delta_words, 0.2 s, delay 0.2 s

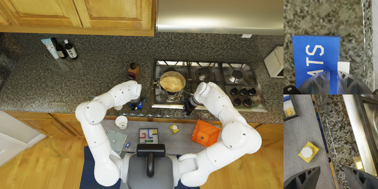R 276 1038 495, -25 97 8, 31 0 95, 31. L -60 1131 577, 3 99 14, -19 15 -97, 10. Camera 1172, -1 86 51, 100 1 0

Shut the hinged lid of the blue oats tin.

R right 0 close 1 L left 2 up 9 near 1 ccw 1 open 39
